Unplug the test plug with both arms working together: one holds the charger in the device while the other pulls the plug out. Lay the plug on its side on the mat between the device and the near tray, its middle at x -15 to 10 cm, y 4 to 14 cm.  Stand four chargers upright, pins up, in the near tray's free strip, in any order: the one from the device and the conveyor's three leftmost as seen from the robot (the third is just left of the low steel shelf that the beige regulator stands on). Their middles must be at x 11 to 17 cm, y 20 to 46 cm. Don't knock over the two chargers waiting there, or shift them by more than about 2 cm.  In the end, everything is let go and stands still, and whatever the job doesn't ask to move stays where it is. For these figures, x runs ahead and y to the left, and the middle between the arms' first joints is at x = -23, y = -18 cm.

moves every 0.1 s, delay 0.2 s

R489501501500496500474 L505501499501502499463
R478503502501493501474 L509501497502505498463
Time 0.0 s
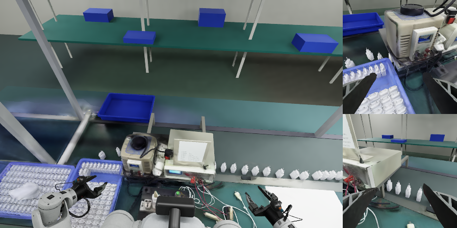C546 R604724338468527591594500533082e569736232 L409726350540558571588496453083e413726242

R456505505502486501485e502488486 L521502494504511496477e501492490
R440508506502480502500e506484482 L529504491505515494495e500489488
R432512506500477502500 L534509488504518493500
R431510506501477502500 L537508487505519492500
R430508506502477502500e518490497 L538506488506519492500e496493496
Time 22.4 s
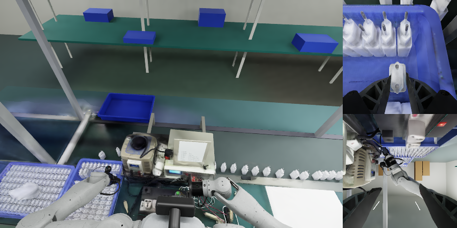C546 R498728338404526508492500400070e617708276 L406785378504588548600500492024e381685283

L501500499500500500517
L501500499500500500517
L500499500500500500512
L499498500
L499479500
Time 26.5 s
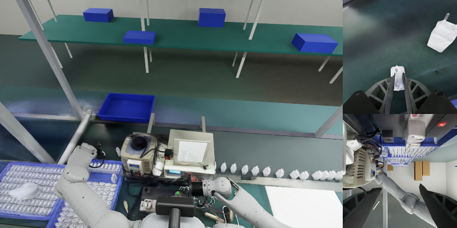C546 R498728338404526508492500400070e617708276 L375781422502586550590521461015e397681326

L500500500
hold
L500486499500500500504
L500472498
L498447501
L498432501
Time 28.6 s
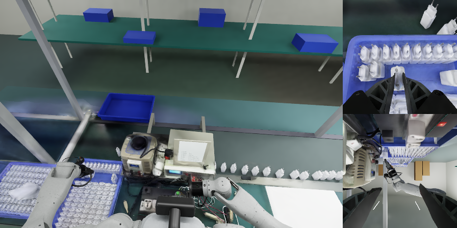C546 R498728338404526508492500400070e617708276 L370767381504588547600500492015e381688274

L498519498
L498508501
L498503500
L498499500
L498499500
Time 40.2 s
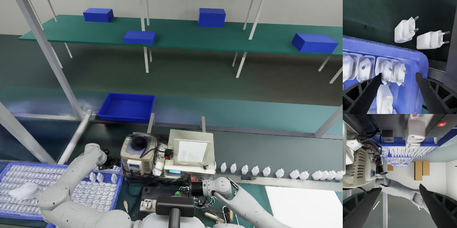C546 R498728338404526507492500400070e617708276 L409776393530594518594468510059e386686307

L496490498
L494483498
L494479498
L495473506503500503500
L496470514505500506500
L501477521504500506500
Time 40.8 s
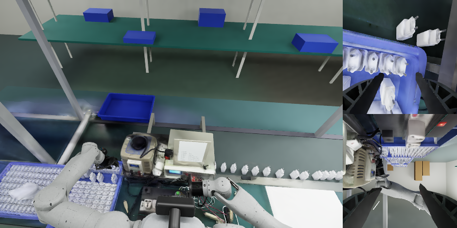C546 R498728338404526507492500400070e617708276 L407771391529594517595469510059e385682306

L502485525503500506500
L505497531502501504500
L506505535
L505508527
L504507519
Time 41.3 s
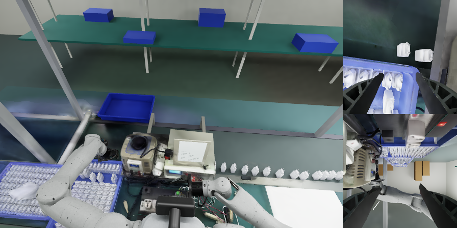C546 R498728338404526507492500400070e617708276 L406764405520595523597477509059e388679312

L502504510e508495512
L502502503e504494506
hold
L501498502
L502499501
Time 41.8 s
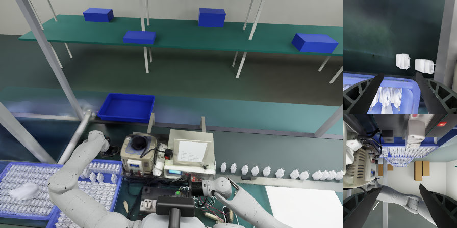C546 R498728338404526507492500400070e617708276 L407766409520596522597478509059e392678320

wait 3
L503511504
L505521507
L507533506
L507537506
L506531503
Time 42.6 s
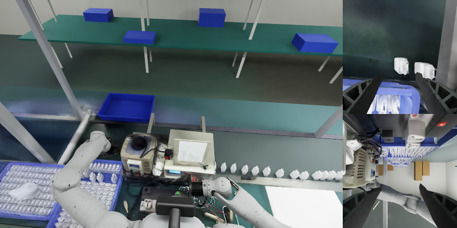C546 R498728338404526507492500400070e617708276 L408770412520595523597477509059e394680322

L503523501
L501511500500500500460
L500505499499500500460
L499501499500500500460e502497502
L498502499500500500474
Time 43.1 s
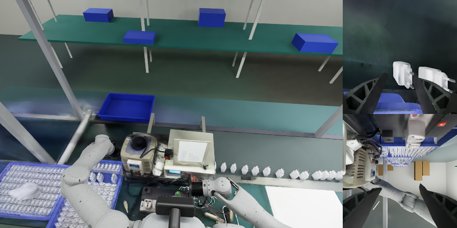C546 R498728338404526507492500400070e617708276 L411781414520595523597477509036e398684328

L500500500500500500487
L500500500500500500487
L500500500500500500487
hold
hold
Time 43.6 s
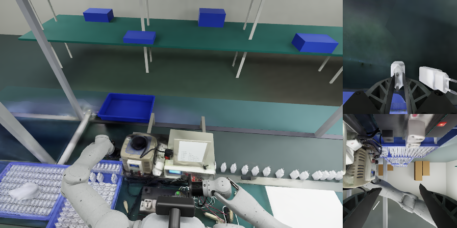C546 R498728338404526507492500400070e617708276 L410781414520595523597477509014e399683328

hold
hold
L498489500500500500504
L496478500
L491459501
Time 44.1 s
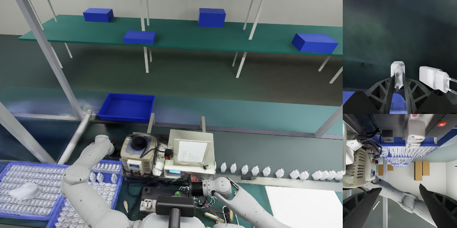C546 R498728338404526507492500400070e617708276 L411781414520595522597477509014e398682328

L489447501
L488441502
L489442501
L487449494501501502500
L485453489502502505500
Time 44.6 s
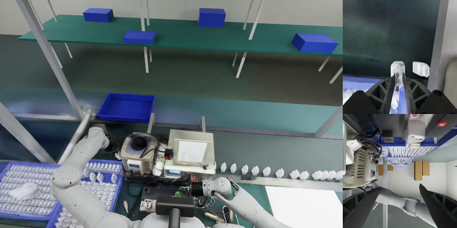C546 R498728338404526507492500400070e617708276 L407761412521595521597477509014e395673322

L486463480502503505500
L487471473502504505500e492470471
L486482463501505507500
L486487459501506508500
L490497459502505506500
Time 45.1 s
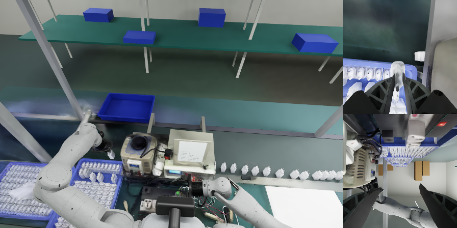C546 R498728338404526507492500400070e617708276 L399743399512597520599487503014e392656310

L491502461502505506500
L495512468501505504500e493497472
L495519476502504504500e500490484
L495532482500502504500
L498541488
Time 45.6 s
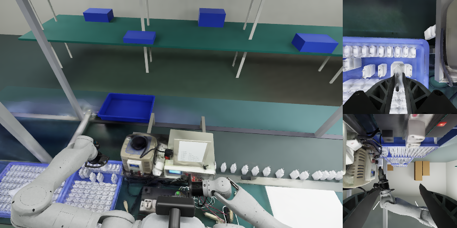C546 R498728338404526507492500400070e617708276 L395747382504598521600497494014e387655295

L500551493e501509517
L501556495e502512523
L498549493
L500542493
L500529496
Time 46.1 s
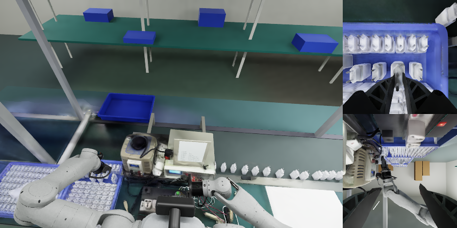C546 R498728338404526507492500400070e617708276 L395768379502598521600500493014e387658299

L499520496
L499510498
L500504499
hold
hold
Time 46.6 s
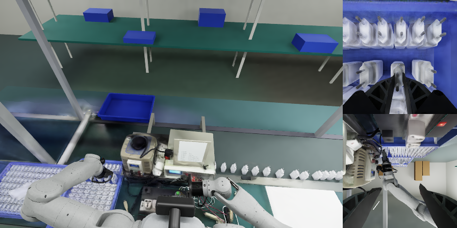C546 R498728338404526507492500400070e617708276 L394779377502598520600500493014e386664303

hold
L500500500501500500517
L500500500501500500517
L500499499500500500511
hold
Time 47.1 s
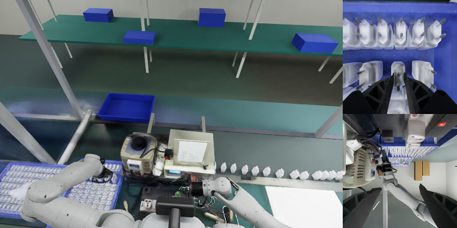C546 R498728338404526507492500400070e617708276 L395779378502598520600500493024e386663303

L499477498
L499456497
L497441494503500500540e509455478
L492438484503501500540e520440476
L487452482501500501526
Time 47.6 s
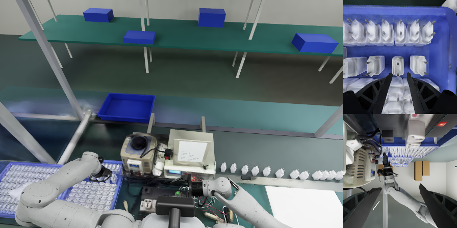C546 R498728338404526507492500400070e617708276 L395769375502598519600499493037e387658298

L488468486501499502507
L495486491
L498495498e505492498
Le503496502
hold
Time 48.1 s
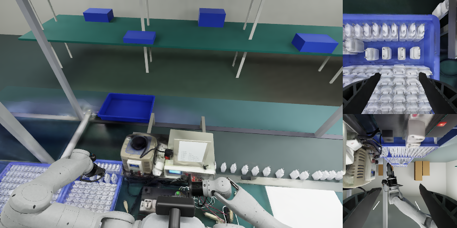C546 R498728338404526507492500400070e617708276 L391752368502598521600500493069e393641290

hold
hold
hold
hold
hold
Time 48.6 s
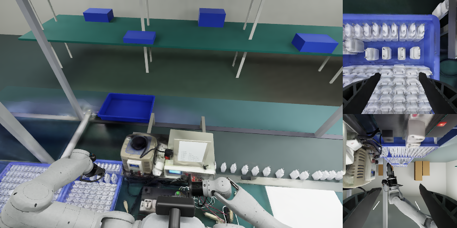C546 R498728338404526507492500400070e617708276 L391753368502598520600500493069e394640291

hold
hold
hold
hold
hold
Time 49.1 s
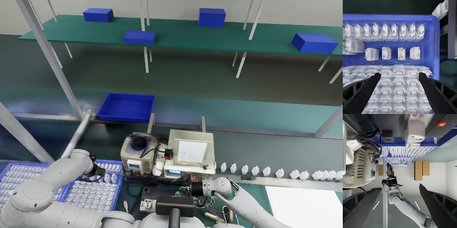C546 R498728338404526507492500400070e617708276 L391753368502598520600500493069e394640291

hold
hold
hold
hold
hold
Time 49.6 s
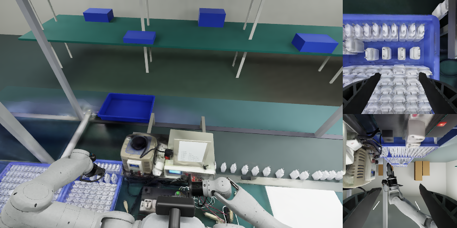C546 R498728338404526507492500400070e617708276 L391753368502598520600500493069e394640291

done
